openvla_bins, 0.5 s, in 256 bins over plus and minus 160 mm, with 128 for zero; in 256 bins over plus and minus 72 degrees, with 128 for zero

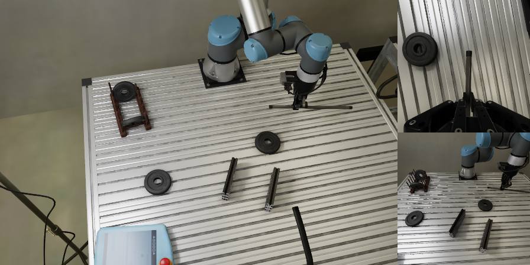R 362 -99 1339, 0 54 84, 1 -84 54, 11. Camera 1126, 0 -55 -84

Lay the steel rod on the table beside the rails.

46 172 55 127 160 177 0
